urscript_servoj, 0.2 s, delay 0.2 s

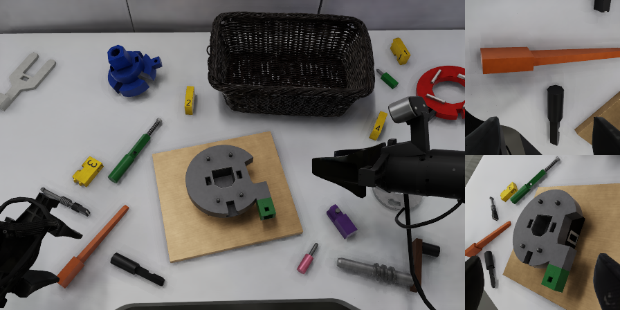R joints 1 82 -35 83 55 -78, 279 -134 172, 35 82 -45, 52 -57 -64, 70. L joints 6 62 -26 -29 51 -35, 175 240 100, 19 -33 -92, 84 -43 33, 56. Camera -9 9 698, 50 -1 -87, -1 -100 1
servoj([0.0209, 1.4316, -0.6069, 1.4420, 0.9589, -1.3640]) # right
rq_move(77) # right
servoj([0.0997, 1.0767, -0.4519, -0.5074, 0.8878, -0.6090]) # left
rq_move(111) # left

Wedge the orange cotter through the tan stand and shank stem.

servoj([0.0209, 1.4314, -0.6076, 1.4420, 0.9589, -1.3648]) # right
rq_move(74) # right
servoj([0.0137, 1.1273, -0.4831, -0.3756, 0.9013, -0.3988]) # left
rq_move(108) # left
